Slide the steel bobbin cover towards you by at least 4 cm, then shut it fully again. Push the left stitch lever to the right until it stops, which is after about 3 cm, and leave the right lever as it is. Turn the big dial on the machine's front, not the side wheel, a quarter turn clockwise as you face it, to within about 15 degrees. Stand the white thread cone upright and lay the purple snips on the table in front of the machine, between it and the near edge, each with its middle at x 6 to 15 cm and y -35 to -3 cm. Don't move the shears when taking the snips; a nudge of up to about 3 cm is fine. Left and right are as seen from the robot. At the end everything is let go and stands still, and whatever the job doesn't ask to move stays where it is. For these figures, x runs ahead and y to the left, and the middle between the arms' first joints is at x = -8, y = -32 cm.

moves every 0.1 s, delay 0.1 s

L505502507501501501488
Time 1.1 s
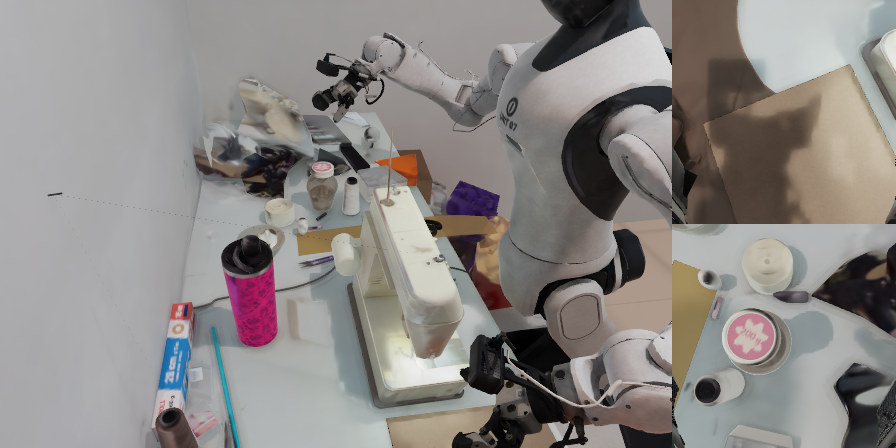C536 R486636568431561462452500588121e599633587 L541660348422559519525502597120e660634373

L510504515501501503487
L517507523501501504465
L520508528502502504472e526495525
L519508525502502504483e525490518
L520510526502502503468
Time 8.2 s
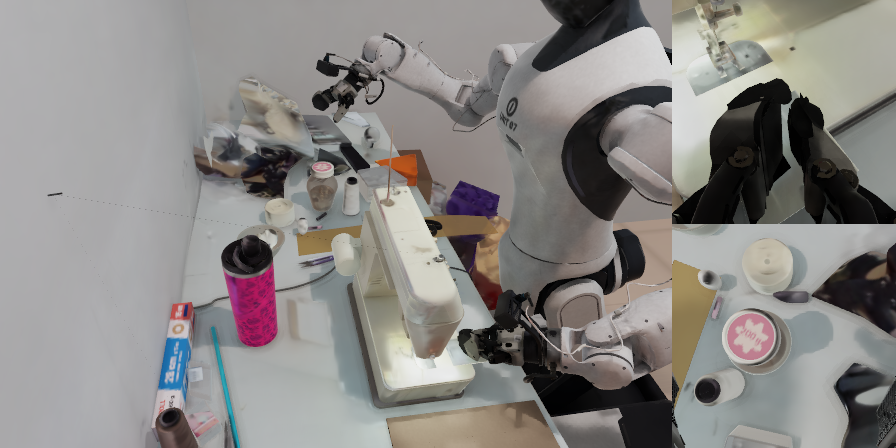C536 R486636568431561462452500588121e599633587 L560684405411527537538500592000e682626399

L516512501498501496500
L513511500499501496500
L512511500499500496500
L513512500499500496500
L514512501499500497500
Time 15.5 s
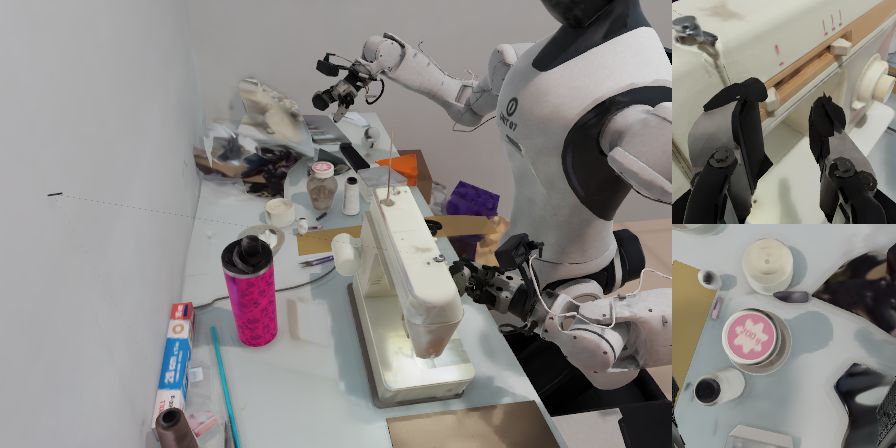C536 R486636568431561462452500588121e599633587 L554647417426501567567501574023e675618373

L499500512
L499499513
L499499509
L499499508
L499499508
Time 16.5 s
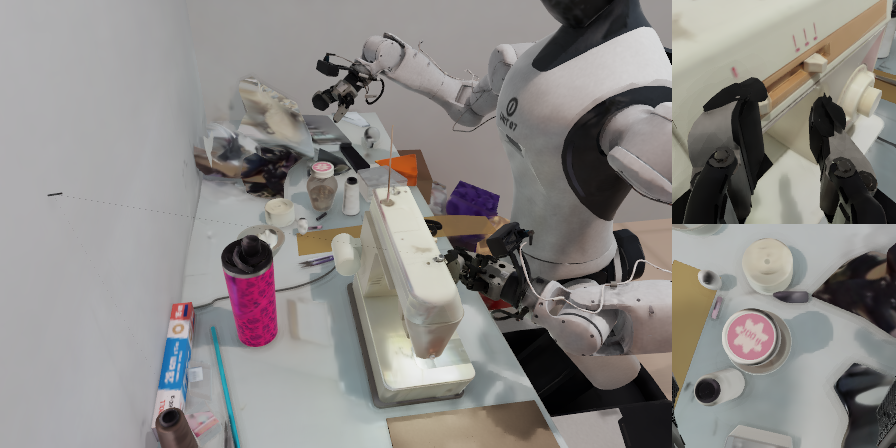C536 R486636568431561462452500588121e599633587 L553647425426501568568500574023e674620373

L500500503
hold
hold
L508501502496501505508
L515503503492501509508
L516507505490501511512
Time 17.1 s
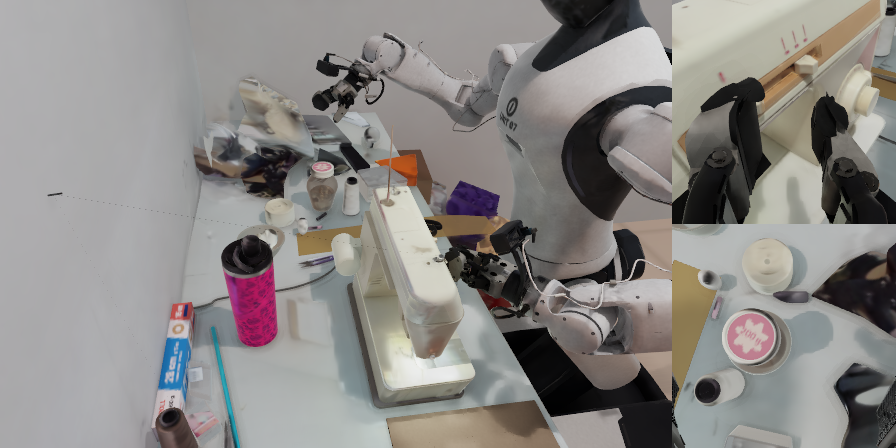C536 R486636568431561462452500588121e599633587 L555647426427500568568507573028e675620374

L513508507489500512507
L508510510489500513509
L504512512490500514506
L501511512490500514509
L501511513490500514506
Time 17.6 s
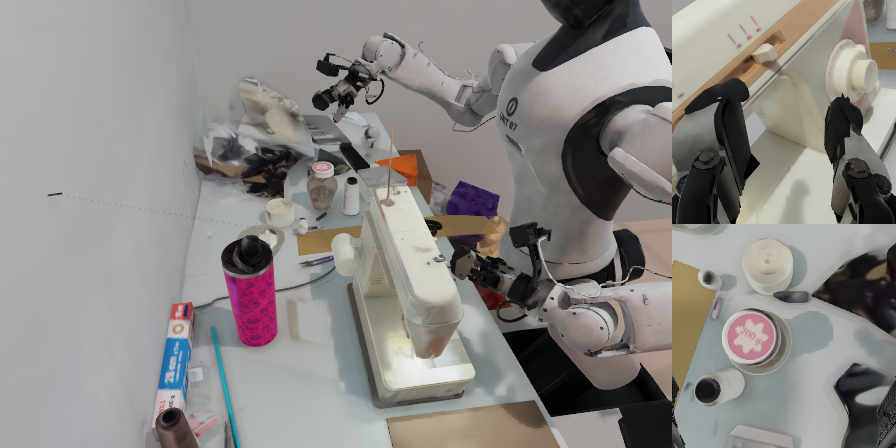C536 R486636568431561462452500588121e599633587 L560652431428496569562541567044e677621377

L502510513490500514509
L502511513490500514506
L501511513490500515508
L501511513490500515506
L501511512489500514509
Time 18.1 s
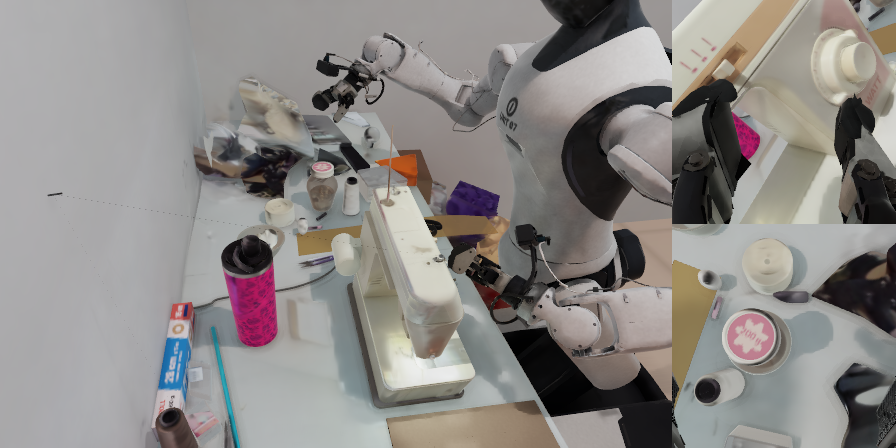C536 R486636568431561462452500588121e599633587 L561656437430490570549566557054e675625380

L501511512489500514506
L500510514490499515507
L500511516491499515505
L498511520493499515505
L496512522494498516500
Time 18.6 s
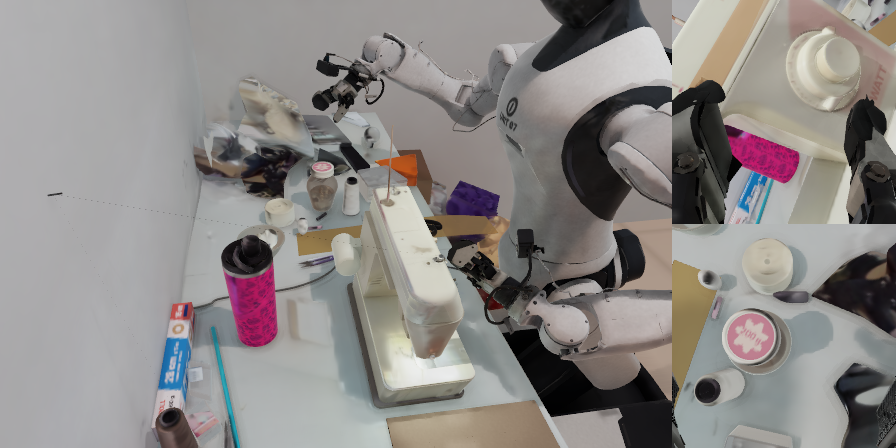C536 R486636568431561462452500588121e599633587 L561661444432485572527586543065e672631385

L495510522497497515500
L495509518498498511500
L495507515499499508500
L496505512499499507500
L498503508500499504500
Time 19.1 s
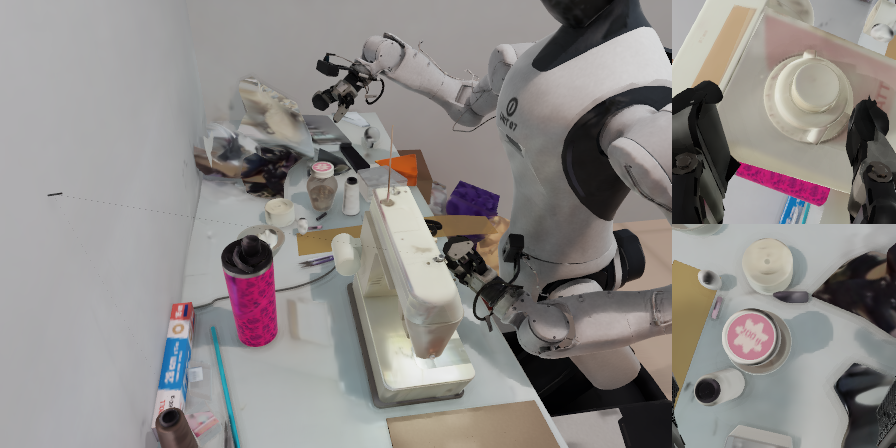C536 R486636568431561462452500588121e599633587 L559665453434475571506592538067e667639393

L498503506500499503500
L498503506499499504500
L498503507499500504500
L498503507500500503500
L498503507500499504500
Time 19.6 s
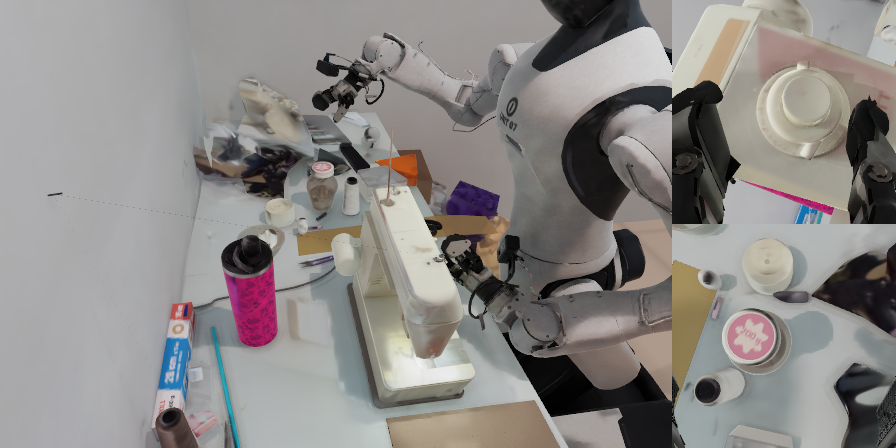C536 R486636568431561462452500588121e599633587 L558666456435470570498593538067e665642396

L499503508499499504500
L499503505
L499501502
hold
hold
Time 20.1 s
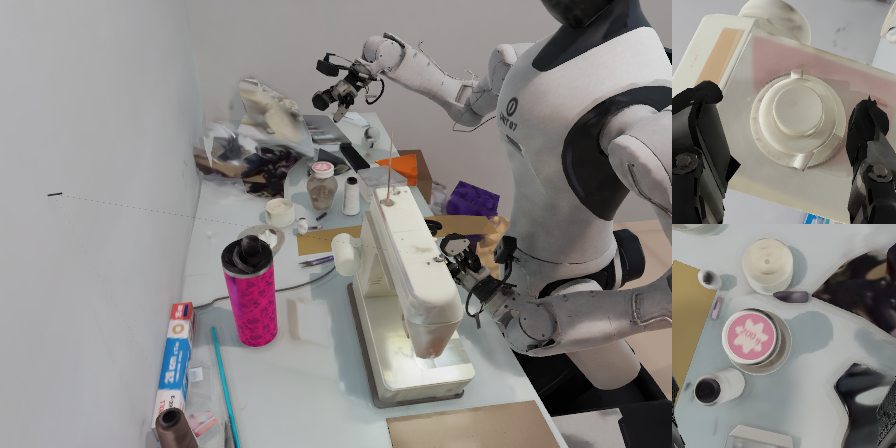C536 R486636568431561462452500588121e599633587 L558667458436469570495593537067e663644398

L495499504
L491499507
L491498508
L494499505
L495499504
L495500504
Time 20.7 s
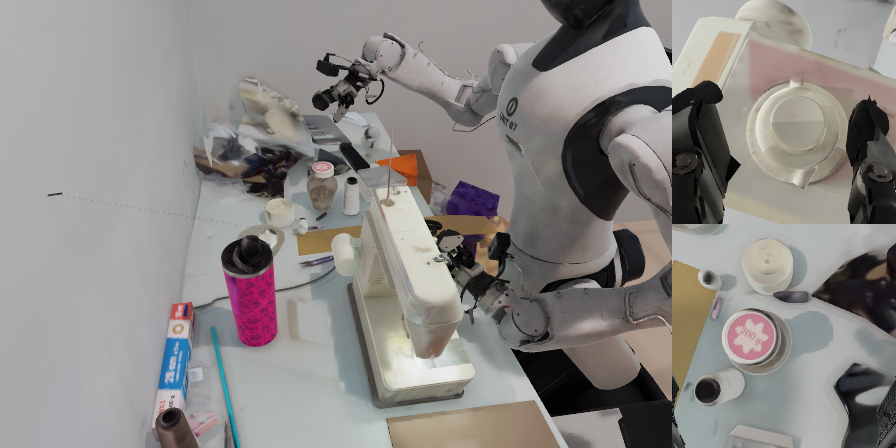C536 R486636568431561462452500588121e599633587 L554666460436469570495593537067e661645400

L494499505
L494500505
L494499505
L496500503
L499500502500500500469
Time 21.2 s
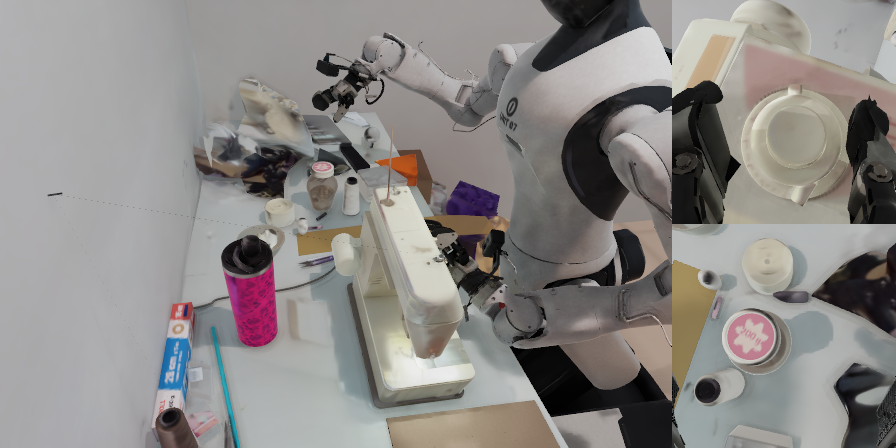C536 R486636568431561462452500588121e599633587 L552666462436468570494593537067e660646401

L500501501500500500469
L500501501500500499479
L500501501500500499489
L500501500500500500489
L500501500500500500489
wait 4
L500501501493500499490
L500502502485500498490
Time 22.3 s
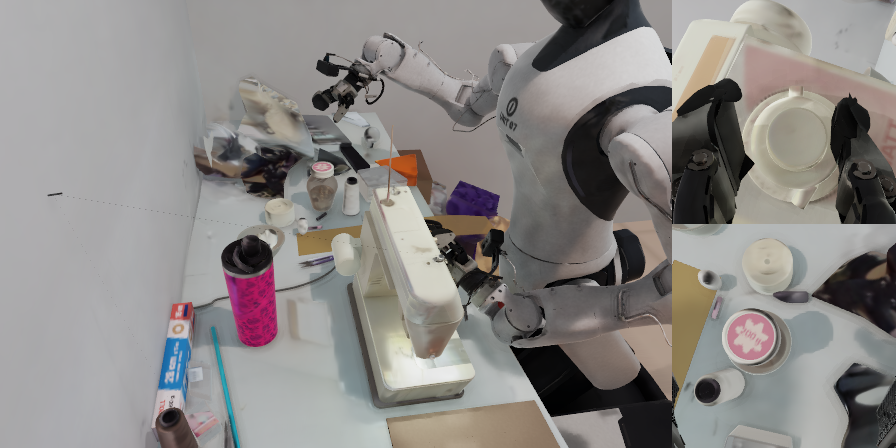C536 R486636568431561462452500588121e599633587 L552666462435471570494594534048e660645400

L500503502482501497490
L500502502482501497490e507491478
L500502502482500497490e504490473
L500502502482500497490
L500502502482500497490
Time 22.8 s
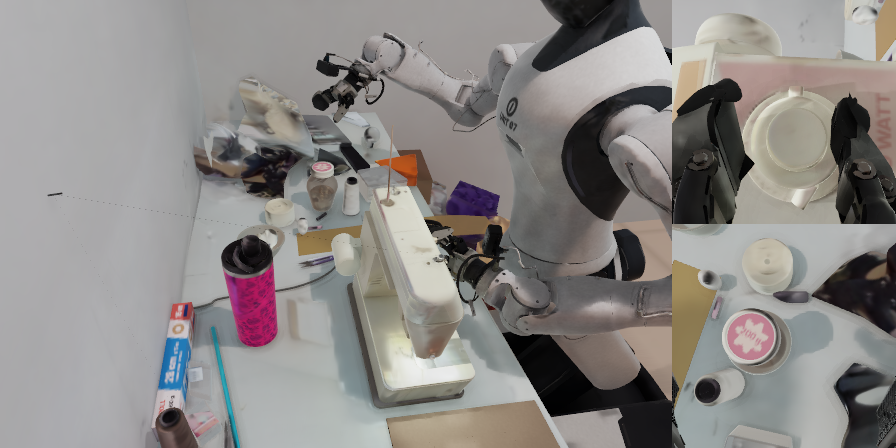C536 R486636568431561462452500588121e599633587 L552667463435498576499600502048e661641388

L500502502482500497490e465482427
L501502502481502498490
L501502502481502498490
L500502502481501498490e463486465
L501502502482501498490
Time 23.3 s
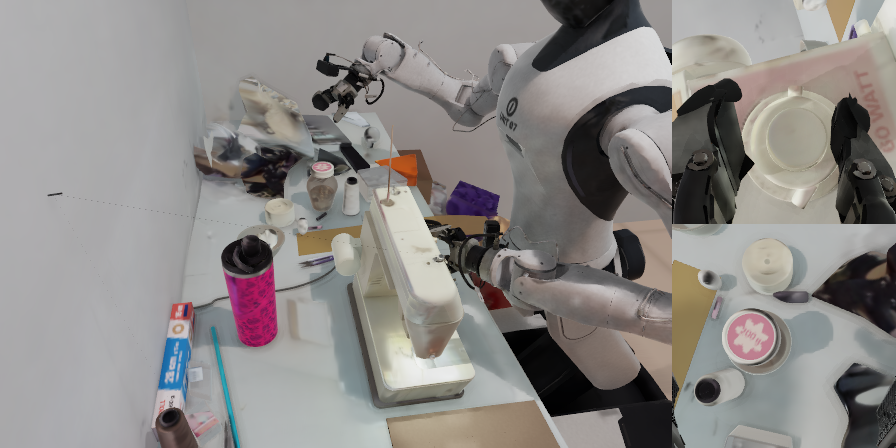C536 R486636568431561462452500588121e599633587 L552669463435526571504595469048e649634365

L501500502490501499490
L500499502497501500490e491498495
L500499502500501500517e495499497
L500499502500501500517
L500499501500500500513
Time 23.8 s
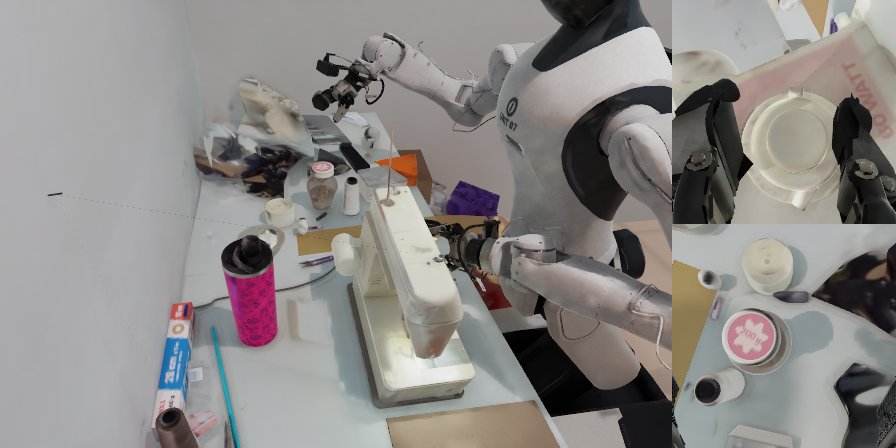C536 R486636568431561462452500588121e599633587 L551669463435533569505592460061e642632360

hold
hold
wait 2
L500498500508500501500
L501497500515500502500
L500502497517500501500e495497496
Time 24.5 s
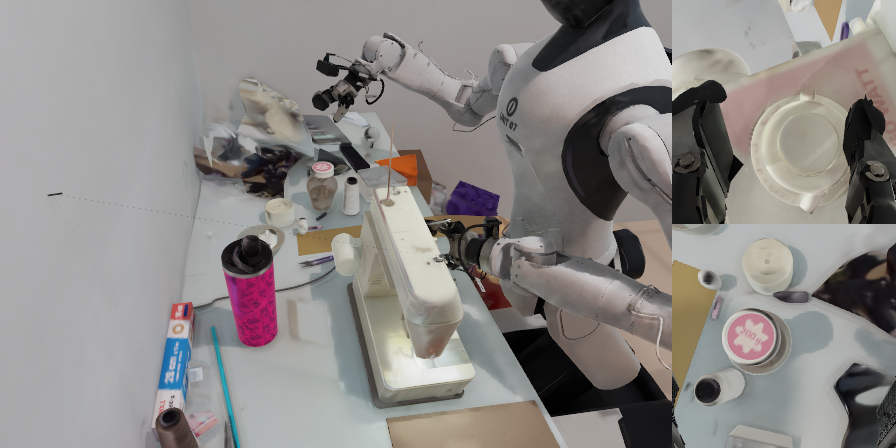C536 R486636568431561462452500588121e599633587 L552667464435526572503595468063e642632360

L500503497517500501500e491499497
L499503497516500502500
L499502498517500502500
L499502498517500501500
L500503498517500501500
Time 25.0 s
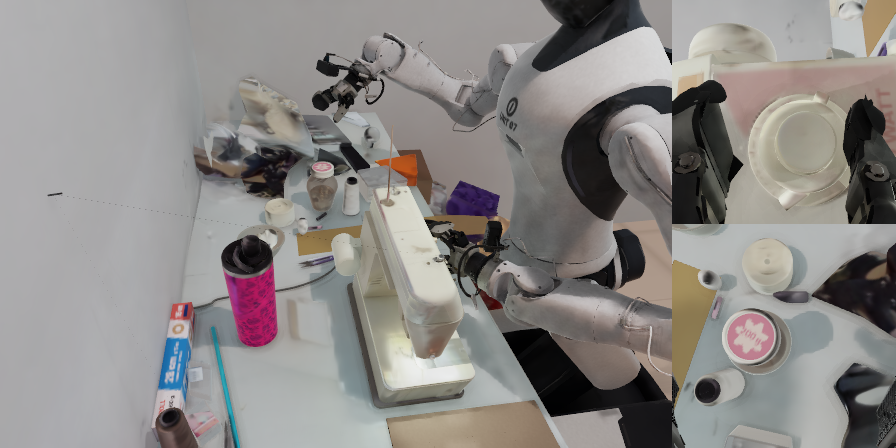C536 R486636568431561462452500588121e599633587 L552666463435499576499600500064e641634361

L500502498517500502500
L499502498517500502500
L499502498517500502500
L499502498517500502500
L499503499509500500473
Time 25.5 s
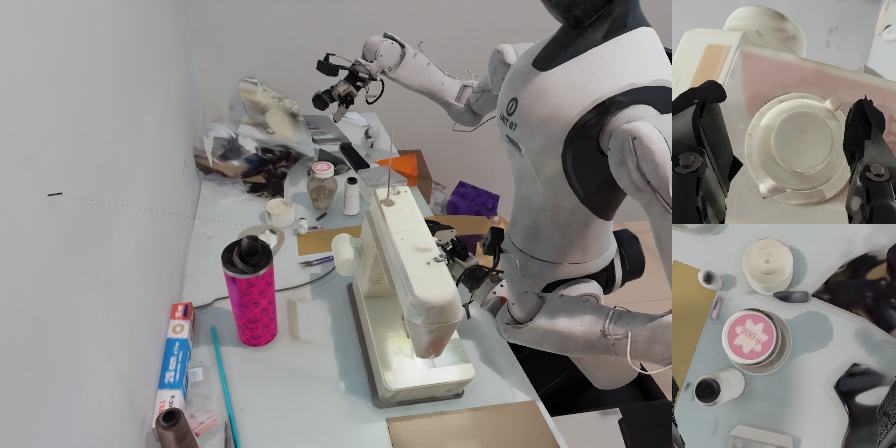C536 R486636568431561462452500588121e599633587 L552665462436472571495594533064e640640368

L499503500502500500473
L499501500500500500481
L499501500500500500488
L499501500500499500488
L499501500500499500488
L499502501492500499490
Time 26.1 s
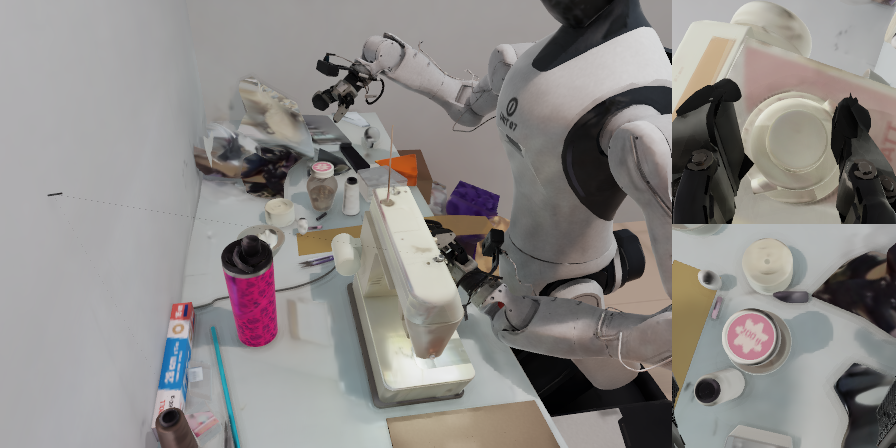C536 R486636568431561462452500588121e599633587 L552666462436468569495592538049e639641369

L500503501484500498490
L500503501481500497490
L499502501482500497490
L500502501482500497490
L500502501482500497490
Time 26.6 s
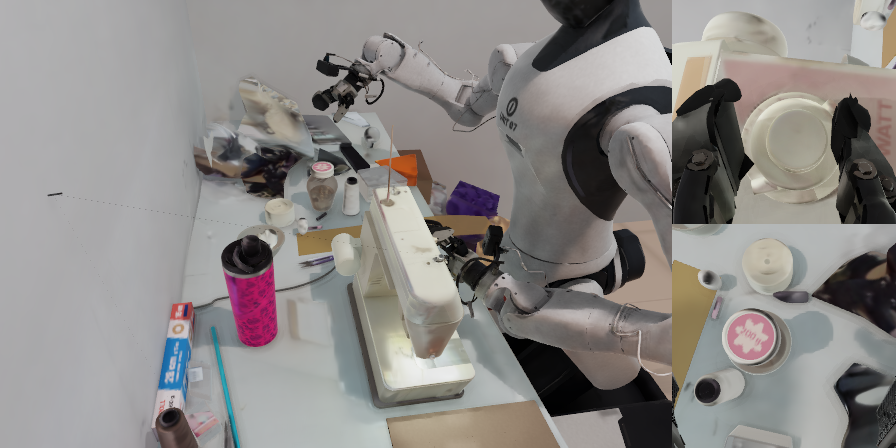C536 R486636568431561462452500588121e599633587 L552667463435493576498600508049e641636363

L500502501482500497490
L500502501482500498490
L499502501482500498490
L499502501482500498490
L500502501482500498490e485493490
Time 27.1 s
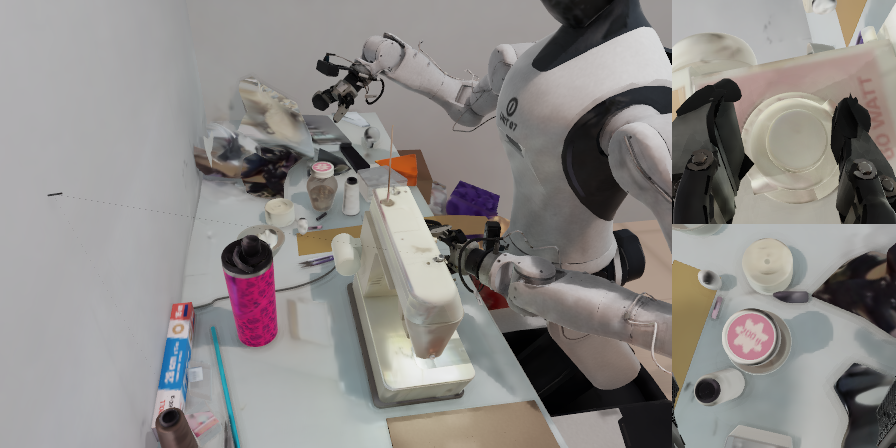C536 R486636568431561462452500588121e599633587 L552668463435518574502598478049e640631358

L500501501482500498490e480494490
L500500501490501499490
hold
hold
hold
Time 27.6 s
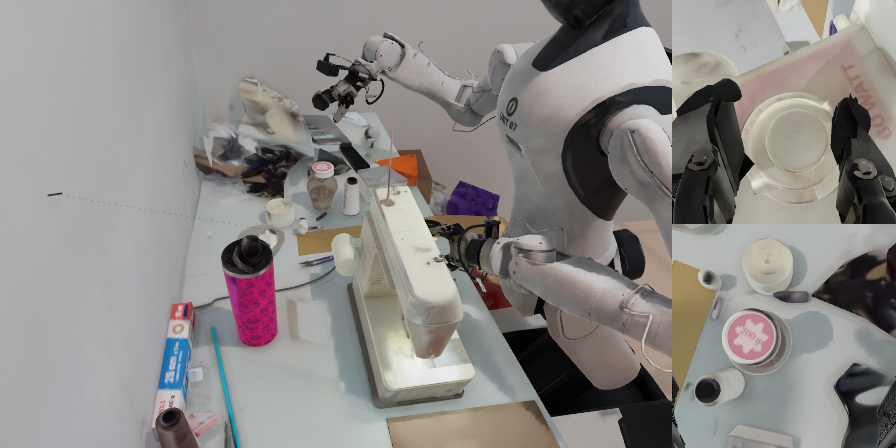C536 R486636568431561462452500588121e599633587 L552669463436533569505592460049e635629356

hold
R500505492501500498486 L499499501500500500518
R500510483501501496486 L499499501500500500518
R500515473502501494476e499486510 L500499501500500500515
R499517469502501492484e496481513 Le488494494
R501518471503500492490 Le485493492
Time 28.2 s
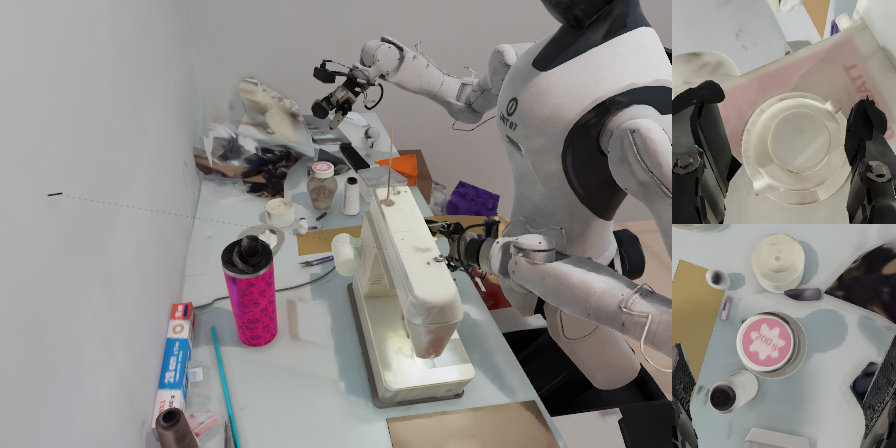C536 R486640561434566464455502589100e598631589 L552669463436533569505592461065e635628355

R500517469502499493485 L505497496502500501500
R500516468502500493486 L510496492504500500500
R500517466503500492491e482484506 L512498488504500500500
R500509479502500495500e489483508 L506499492
R499510481502500496485 L509499485503499499500e495479486
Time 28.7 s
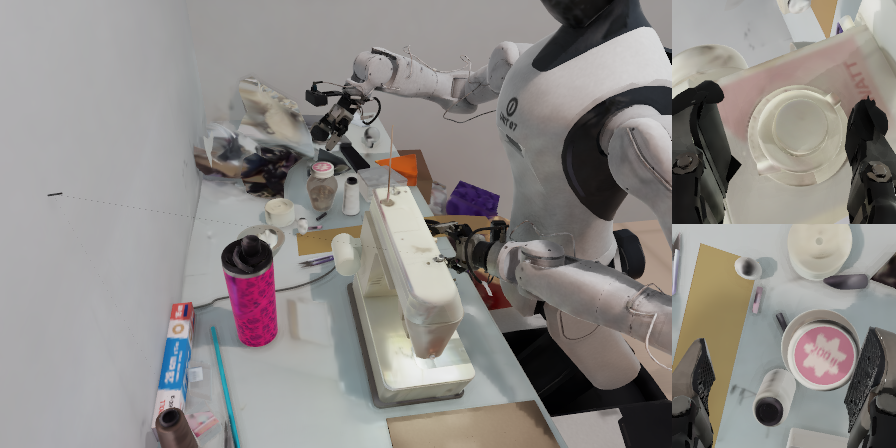C536 R486649546443575467456506590082e591626591 L555668461436529571504594465066e634623351

R499514474502501494485 L514497476505499499500e497467481
R500518465501500492490 L518499470504499498500
R498517465501500492484e474501489 L515501466503498496500
R498518467501500492485e474500488 L512502463502498495500
R499519468502500492490 L509503461501499496500
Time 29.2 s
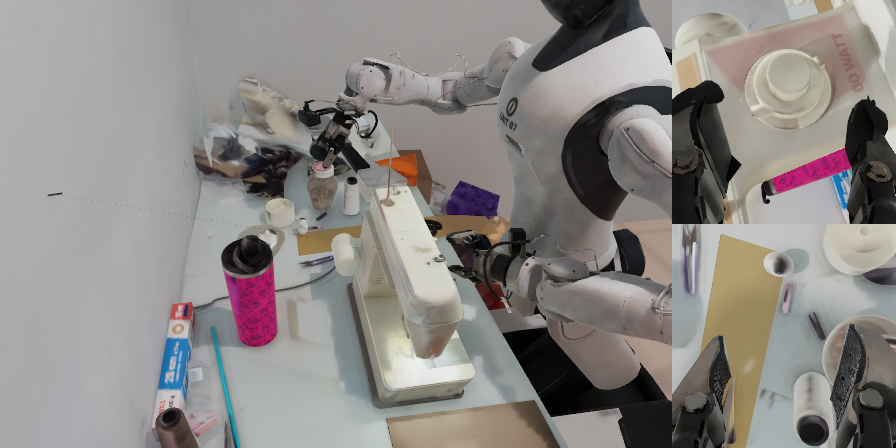C536 R486657532452583470458508591059e582626587 L562666450437525573506596473066e635608344

R499520468501500492485 L508503461501499496500
R499521467500500492487 L507504459500498496500
R498522469501501492491e476499484 L507504458500498496500
R499513480501500495500e483490495 L503504472500497497500
R498512482501500495500 L503505472499497497500
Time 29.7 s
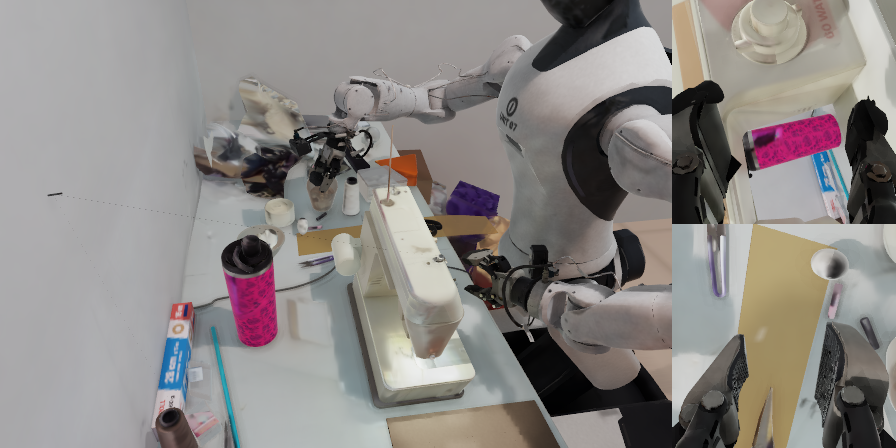C536 R486667517464589473460512591041e571629578 L567666433439525575511597476066e634591340

R497518479501501494500 L506502466501498496500
R500524470500500492500 L507505457500498496500
R501524470500500491500e479498480 L506506456499498497511
R500524470501500491500e478495480 L505506456499498497511
R498523472502500493500 L504505456499498497508
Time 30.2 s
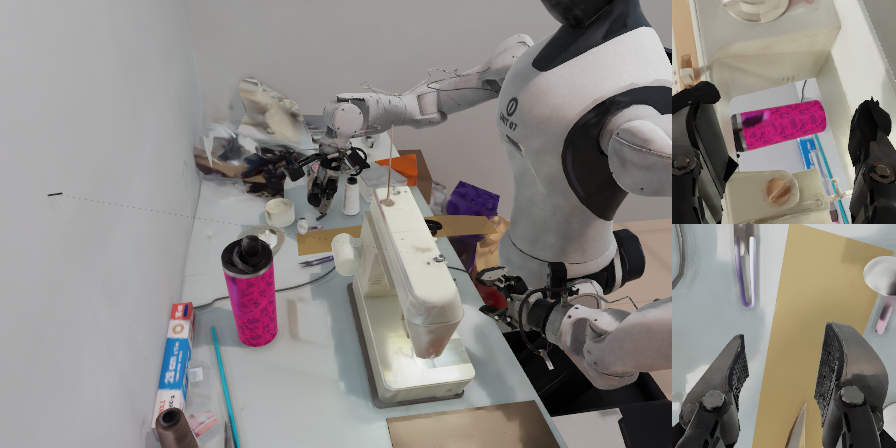C536 R486677505475593474463516592041e562629570 L571666419441526577514597479072e633580340

R499513482500500496500 L501504470499497498500
R501513484500500495500 L501505469498498499515
R500518481501500494500e486494484 L502504463499498499514
R502521474501499493500e483493479 L502506455498498499509
R499512486501500496500 L500504470
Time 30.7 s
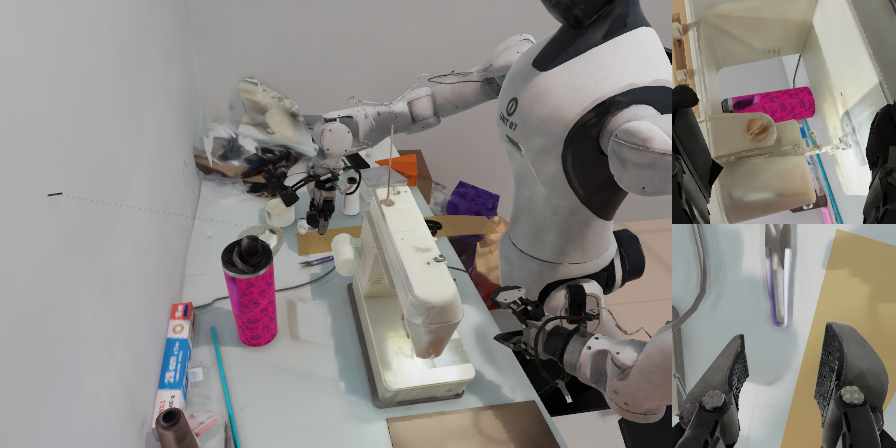C536 R486687495486596475465519592041e556628561 L574667404443526578516596479090e632575340

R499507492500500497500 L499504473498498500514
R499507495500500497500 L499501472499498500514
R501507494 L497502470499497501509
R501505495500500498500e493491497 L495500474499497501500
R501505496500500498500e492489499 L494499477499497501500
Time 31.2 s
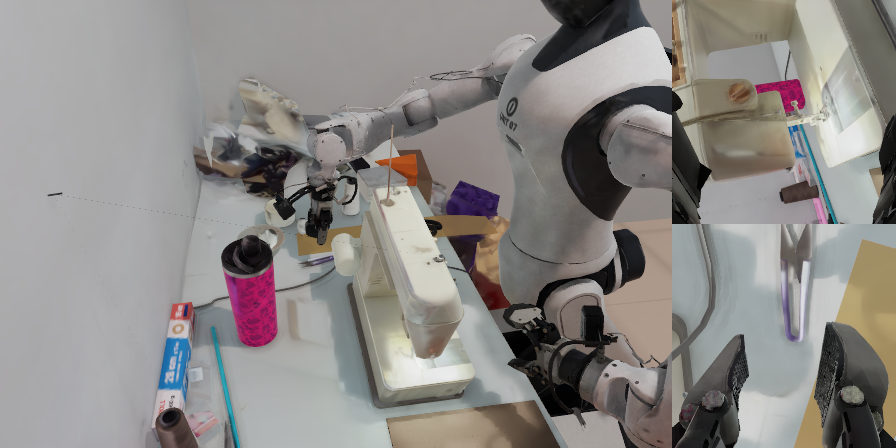C536 R486691490491596475466521592041e553627556 L577669394446528579517596478104e636576340

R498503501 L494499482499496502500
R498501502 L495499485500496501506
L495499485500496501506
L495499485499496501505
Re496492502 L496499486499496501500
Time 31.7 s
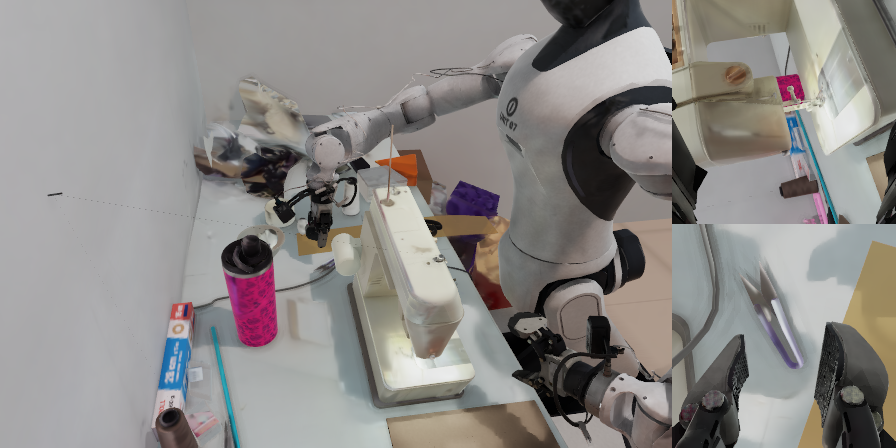C536 R486692490492596475466521592041e551625556 L577669389446527580516596478109e640577341

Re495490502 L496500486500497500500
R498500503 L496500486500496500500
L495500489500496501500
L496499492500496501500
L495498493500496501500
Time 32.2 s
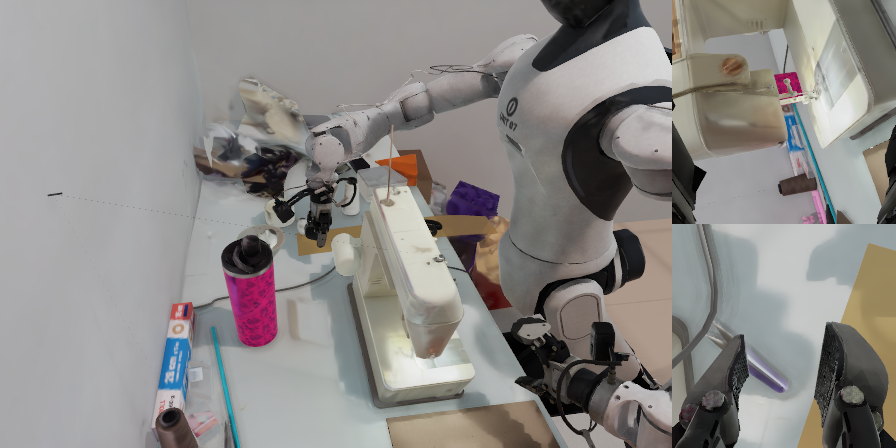C536 R486692490492597475466521592041e550623556 L578669386447527580516596477110e641578341

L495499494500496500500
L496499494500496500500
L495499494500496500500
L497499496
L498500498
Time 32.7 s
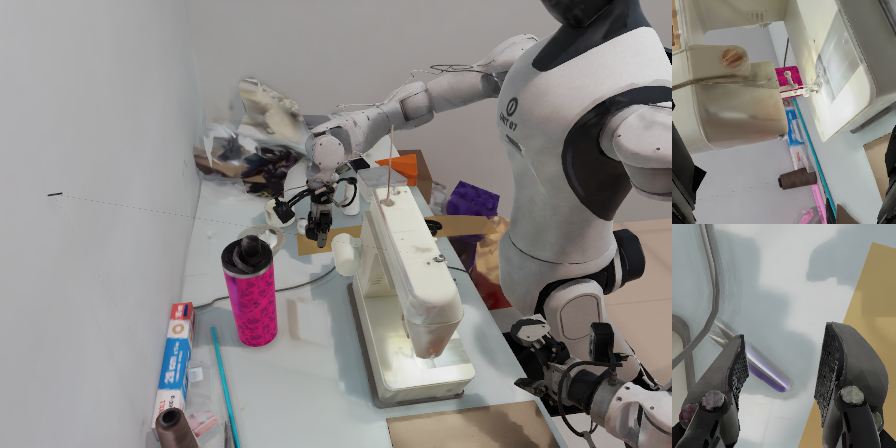C536 R486692490492596475466521592041e550623557 L577669385445527579516596478110e642578341

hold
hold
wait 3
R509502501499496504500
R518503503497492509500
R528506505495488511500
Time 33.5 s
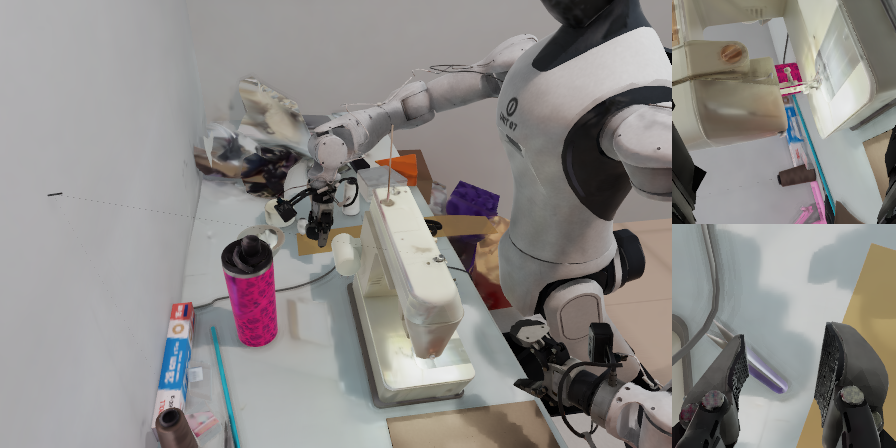C536 R488692490487595473460520590041e553623562 L577669385444527578516596478110e642578341

R531507505495487513500
R532507505495487513500
R534507504495487513500
R533509505495487513500
R532510504496488512500
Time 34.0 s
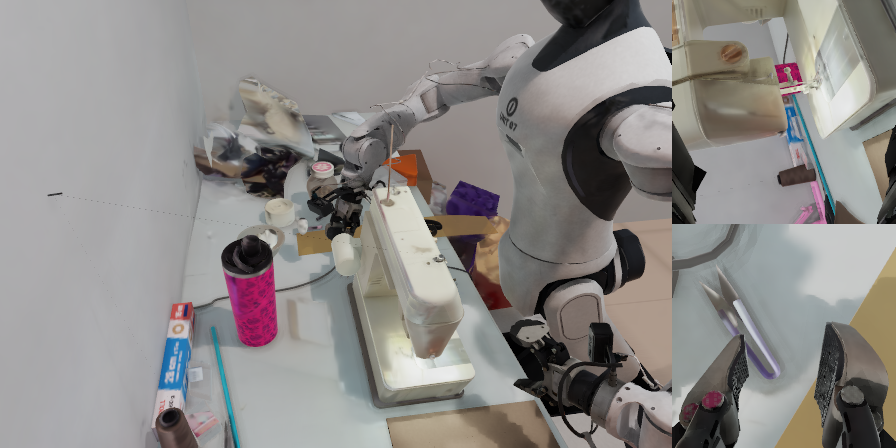C536 R500694492472588460439516578041e565625577 L577669385444527578516596478110e642578341

R523508503498493506500
R514512499499496502500
R505514495
R505516496
R504513495499499500500
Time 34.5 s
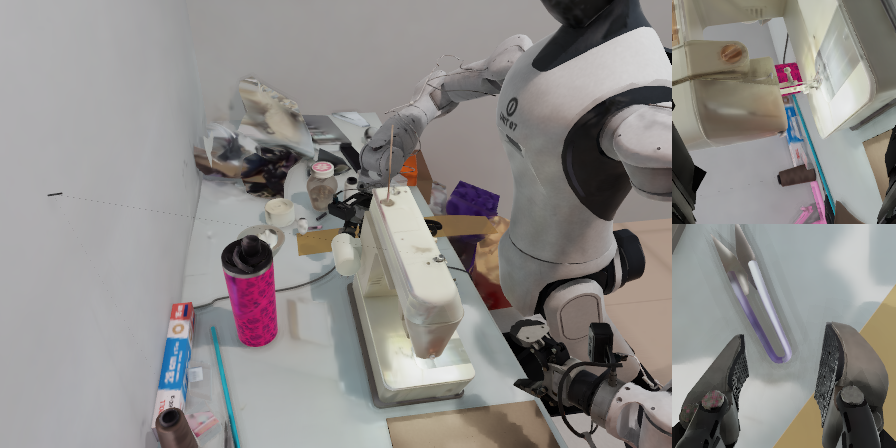C536 R507700493468584455431512572041e572625582 L577669385444527578516596478110e642578341

R503510495
R503507497
R503505497
R502507498
R502508497
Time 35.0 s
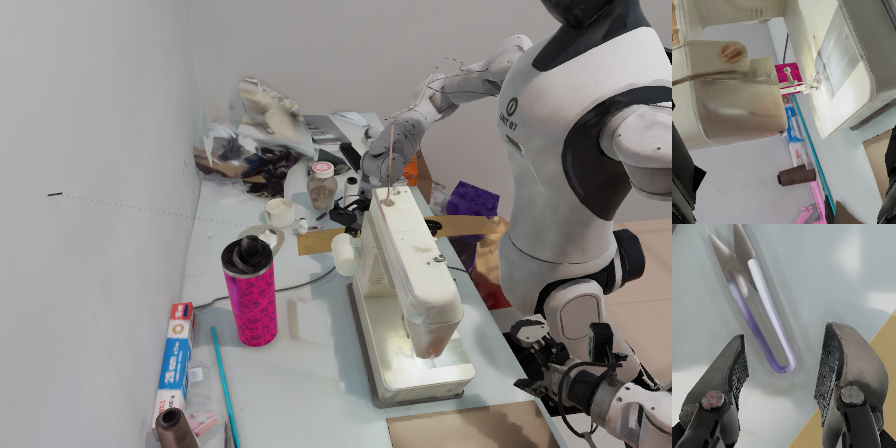C536 R508703492468583455431512571041e572626581 L577669385444527578516596478110e642578341

R502508498
R502506497
R503504498
R504504499
R504504500
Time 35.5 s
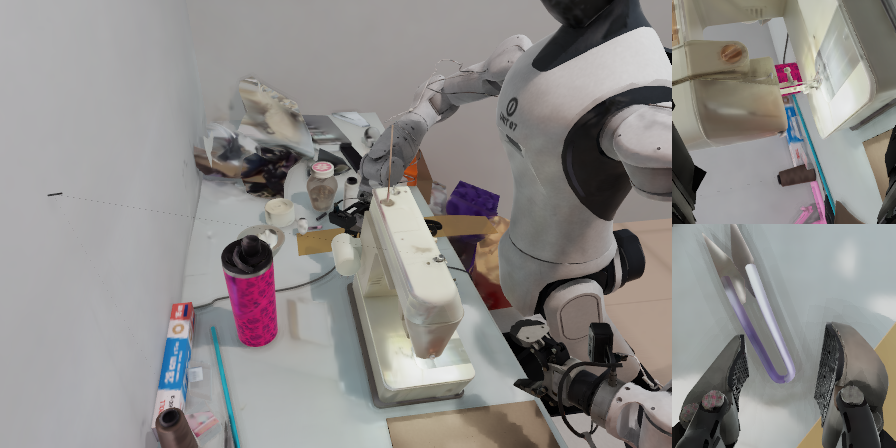C536 R507704492467583454431512571041e572627581 L577669385444527578516596478110e642578341

R504504500
R504504500
R504504500
R504504500
R504504500
R504504500
R504504500
R504504500
R504504500
R504504500
R503504500501499499460
R503503500501499499460
R504503500500499499471
R504503502501500499486
R504498503
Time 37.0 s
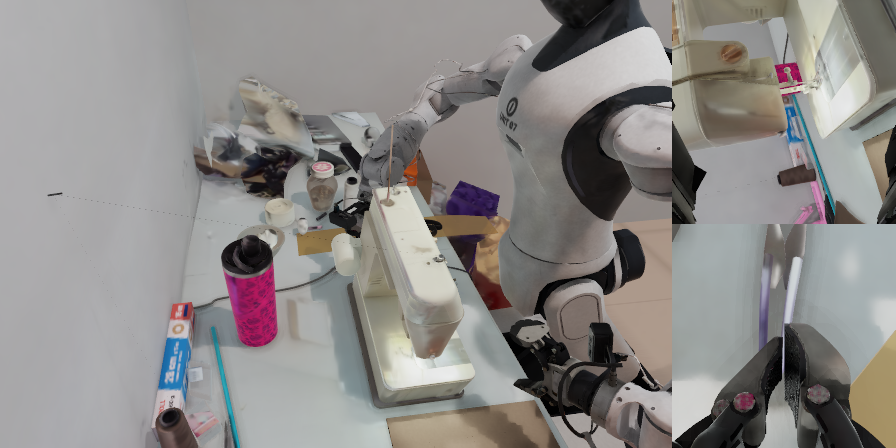C536 R507704491467582454430512571000e572627581 L577669385444527578516596478110e642578341

R504493503
R504482511
R504473519
R504469526
R506469528
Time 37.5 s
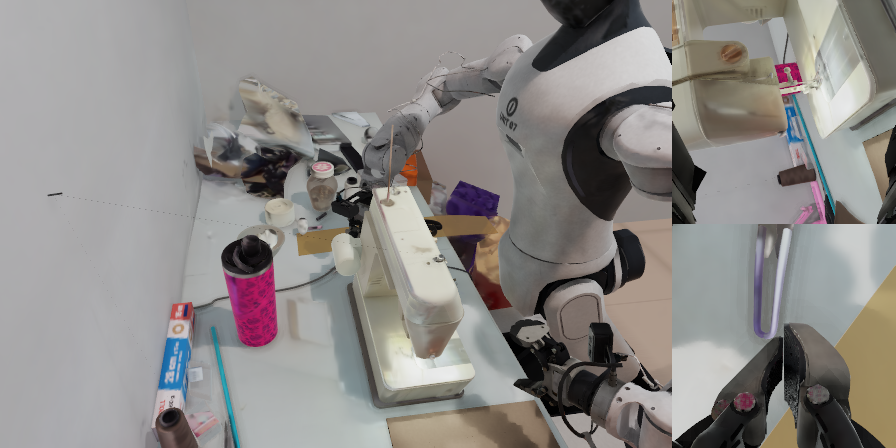C536 R510697497468583455431512571000e574622586 L577669385444527578516596478110e642578341

R503481518
R501493507
R502499499
hold
hold
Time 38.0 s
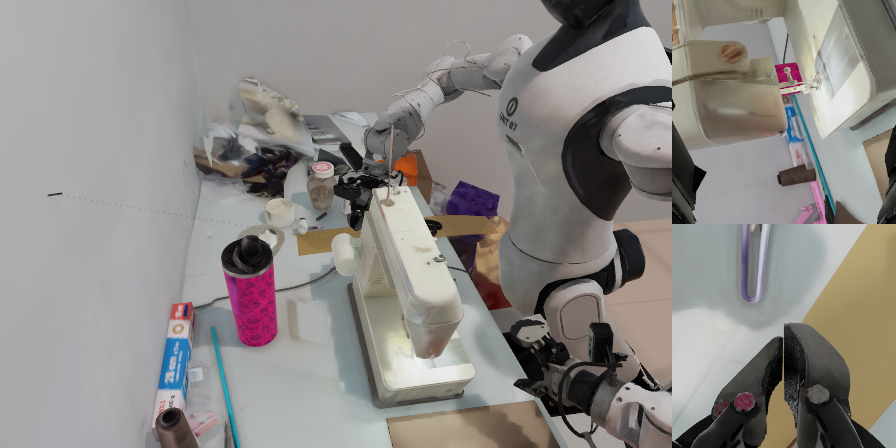C536 R511691503468583455430512571000e579615591 L577669385444527578516596478110e642578341

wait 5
R498493513502493503538
R496486526505487507538
R493488525505492506530
R496494511509479513511
R499498501514461522500
R500500500517455525500
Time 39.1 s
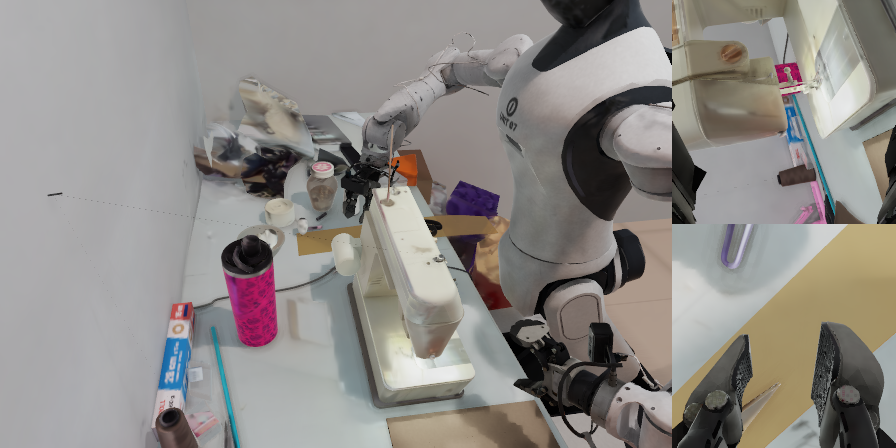C536 R510687510468583454411491545037e580611594 L577669385444527578516596478110e642578341

R500500501517455524500
R500500500517455524500
R500500501517456524500
R501500500517456524500e502500501
R501500500517455524500e501499501
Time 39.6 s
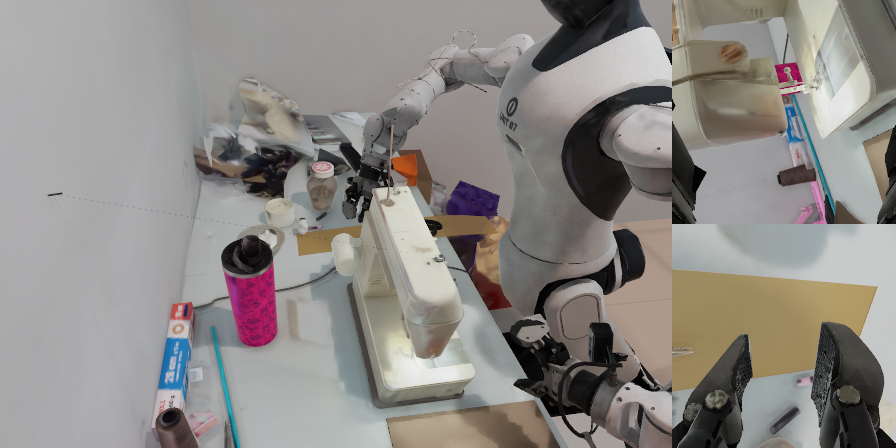C536 R510687510468583454424449460037e580609594 L576669385444527578516596478110e642578341

R501501500518453525500
R502502501519451526500
R501501501520449527500
R502501502521448528500
R501501503521448528500
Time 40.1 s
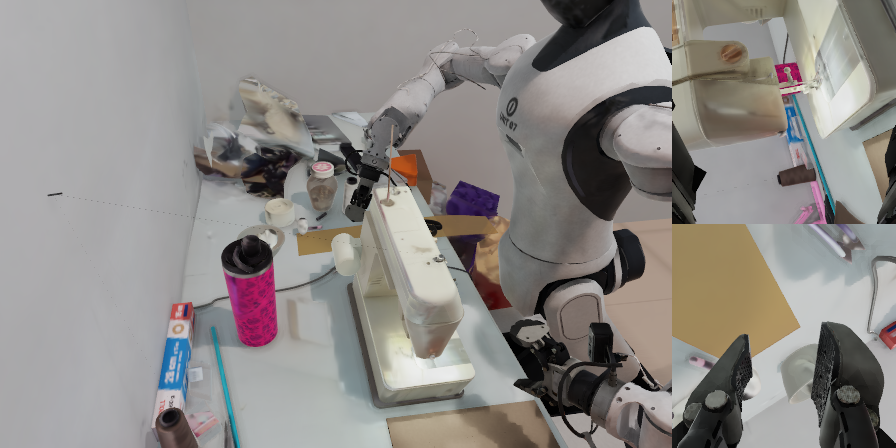C536 R510687509468583453503452413037e579606594 L576669385444527578516596478110e642578341

R501501506521451526500
R501501503511474514500
R497504494511484507500e460457484
R494509488513489502500e453466474
R492512478514493498500e448478463
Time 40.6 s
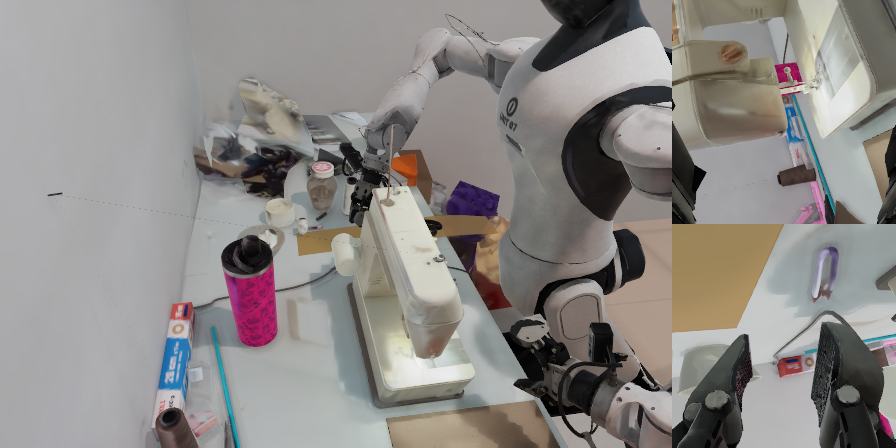C536 R511690506472586458557479420037e567597589 L576669385444527578516596478110e642578341

R493514471513496496500
R498513475510497496500
R499514477507497497500
R498515480507498497500e473494463
R499515481506499497500e475492463
